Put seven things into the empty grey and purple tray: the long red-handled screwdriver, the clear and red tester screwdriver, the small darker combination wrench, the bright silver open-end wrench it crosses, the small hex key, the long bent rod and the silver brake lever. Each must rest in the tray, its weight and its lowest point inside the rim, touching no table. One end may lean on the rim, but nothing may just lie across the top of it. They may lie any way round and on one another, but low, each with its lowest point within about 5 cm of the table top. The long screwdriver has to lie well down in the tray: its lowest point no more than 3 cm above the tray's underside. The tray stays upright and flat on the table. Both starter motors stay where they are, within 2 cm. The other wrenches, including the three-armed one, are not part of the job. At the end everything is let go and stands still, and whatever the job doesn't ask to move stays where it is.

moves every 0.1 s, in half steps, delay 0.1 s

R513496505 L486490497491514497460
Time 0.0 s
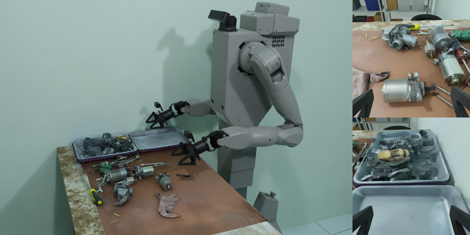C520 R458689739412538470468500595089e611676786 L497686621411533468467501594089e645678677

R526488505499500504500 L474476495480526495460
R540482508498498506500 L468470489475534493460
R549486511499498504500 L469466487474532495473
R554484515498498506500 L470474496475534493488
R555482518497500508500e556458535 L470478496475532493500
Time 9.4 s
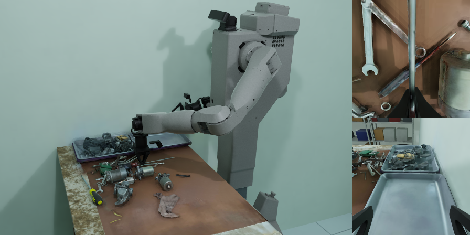C520 R497676750409521465464500593089e654643772 L456704650501600500532499405006e545631595

L517468553e489486500
L519484564e484494509
L519492566499504502495
L517492570
L518494574500508500495
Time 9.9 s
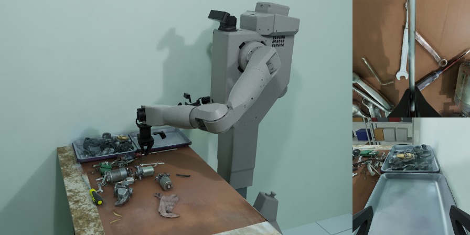C520 R497676750409521465464500593089e654643772 L461700666500600500531500405006e542630597

L522498576500510500495
L522498576500512500495
L520500575500514500495
L517500576500514500495
L515500576499514502495
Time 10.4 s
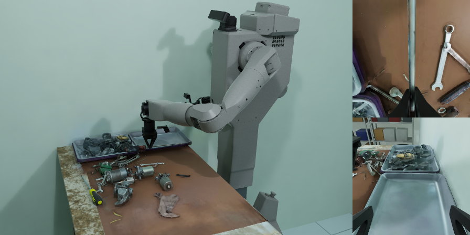C520 R497676750409521465464500593089e654643772 L465699684500600500522500402006e537633604

L515498577499514502495e466498535
L513498577500516500495e465496538
L511496576500516500495
L502492577501514503495
L500494577501516503495
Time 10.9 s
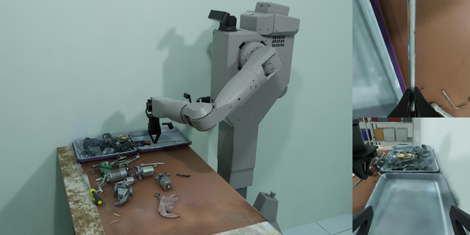C520 R497676750409521465464500593089e654643772 L470700703501600501509501400006e530635614

L502498573499516502495
L501502575497516501495
L498502576497514501495
L496500577500514500495
L496500577500514500495
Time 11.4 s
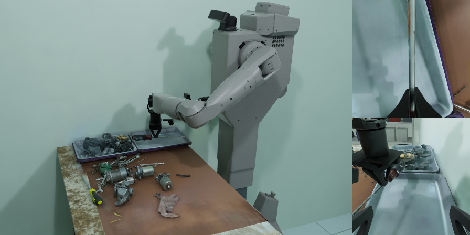C520 R497676750409521465464500593089e654643772 L470701722501600500496500400006e523636628

L494502576500512500495
L496502577499512502495
L497510573499508502495
L497518561
L498520548
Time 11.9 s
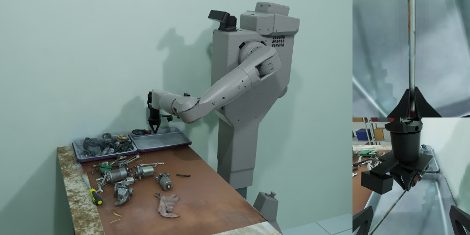C520 R497676750409521465464500593089e654643772 L467702739499600500489500401006e518637642

L501520539500502500495
L498512523e508520524
L499514510e512522515
L499518502
L501522498
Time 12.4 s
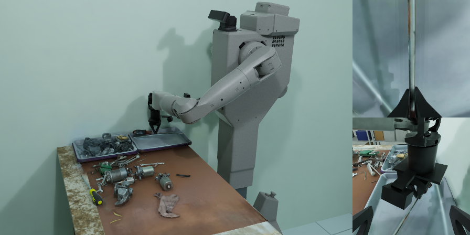C520 R497676750409521465464500593089e654643772 L468707744500600500489500401006e518641649

L498518499
L499514502
L499512504
L499514502
L499510502e513518507
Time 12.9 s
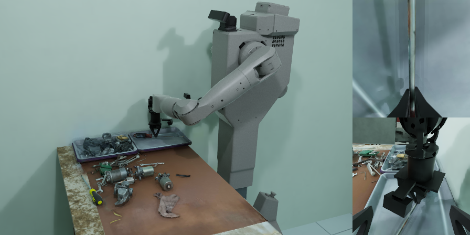C520 R497676750409521465464500593089e654643772 L468711744500600500489500401006e520643650

L498506499e511516504
L502504501
hold
hold
hold
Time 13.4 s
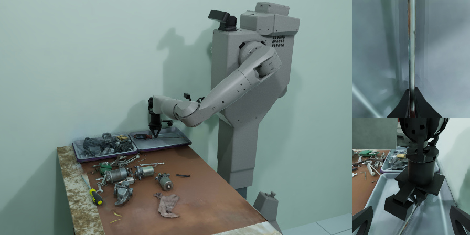C520 R497676750409521465464500593089e654643772 L468712745500600500489500401006e521644651

L501488498500500500528
L500476500500500500528
L494460487500500500521
L494450476
L489460447499500502500
L484476426499502502500
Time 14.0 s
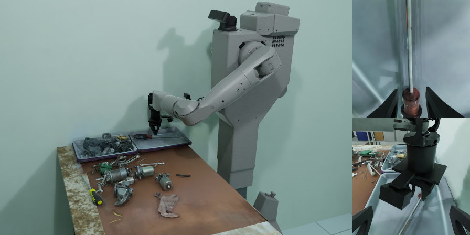C520 R497676750409521465464500593089e654643772 L468703742500600501487501401032e520641646

L488492432e499472438
L488500432499502502500e501472437
L484496426501506504500
L487496423502508505500
L485502416501508504500
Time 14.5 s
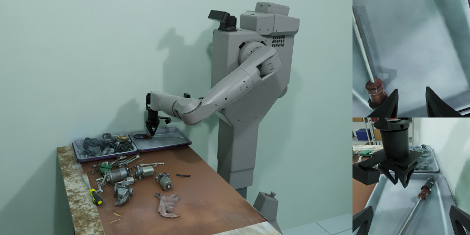C520 R497676750409521465464500593089e654643772 L465701726498600502482501402032e521636632

L486504414501508504500
L487502419501508504500
L488498419501510504500
L487498419502510505500
L487498419502508505500e520466437
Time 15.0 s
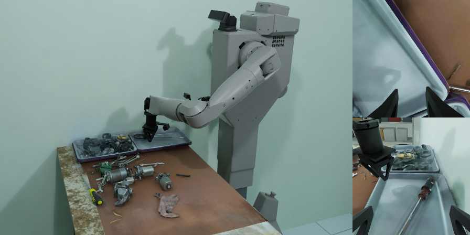C520 R497676750409521465464500593089e654643772 L462702707494600504472502404032e527633617

L487500417500508506500e518460438
L482496415497510508500
L483494417500508506500
L488500419501508504500
L491502418501508504500e515446446
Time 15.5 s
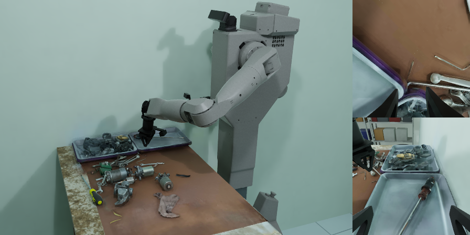C520 R497676750409521465464500593089e654643772 L458701689489599507464503407032e532625604

L491502418499510504500e510436448
L477488415497508508500
L473482416499506508500
L480492419500506506500
L487502417499506504500
